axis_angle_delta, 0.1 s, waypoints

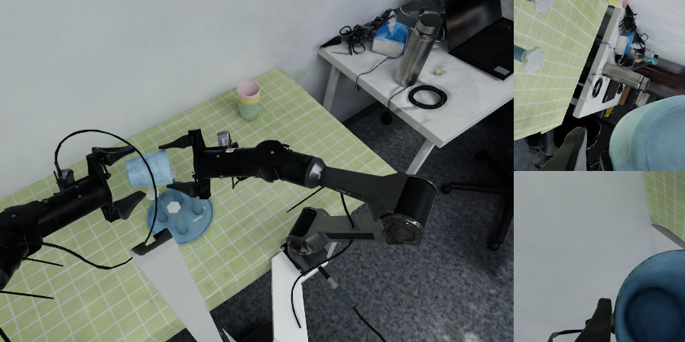R 240 -110 291, 68 68 -28, -59 28 -75, 75. L 267 -38 297, 26 -91 -32, 36 -22 91, 100. Camera -208 -3 878, 46 -34 -82, -59 -81 0

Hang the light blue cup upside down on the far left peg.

right position: -0.1 0.0 0.1; rotation: 0.51 0.84 0.18 0.3; gripper: 6.3
left position: -0.1 0.0 0.1; rotation: -0.44 0.22 -0.87 0.5
